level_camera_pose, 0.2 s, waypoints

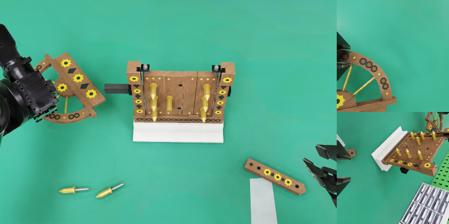R 262 647 281, -44 58 69, 73 -21 65, 27. L -286 717 443, -32 86 41, 79 0 61, 20. Camera 832, 0 86 50, 100 0 0
R565662320456558569573479565027 L428679361468586541579500561020

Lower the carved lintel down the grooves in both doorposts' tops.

R565662320456557569573479565028 L429675359474584547588501547000
